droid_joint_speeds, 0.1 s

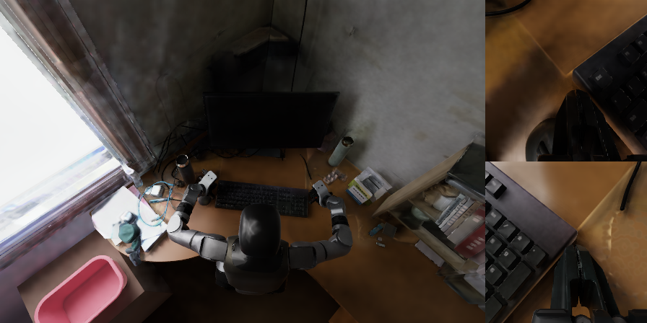R joints -33 -61 34 31 43 13 42, 332 -249 25, 54 45 -71, 64 -77 -1, 0. L joints -30 60 -28 14 -39 26 -33, 337 200 24, 55 -45 -70, -64 -77 0, 0. Camera -135 50 1164, 47 3 -88, 9 -100 2

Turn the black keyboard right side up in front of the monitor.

[-0.03, 0.03, 0.00, 0.15, -0.04, -0.12, 0.10, 1.00, 0.02, -0.02, -0.01, 0.10, 0.05, -0.15, -0.05, 1.00]
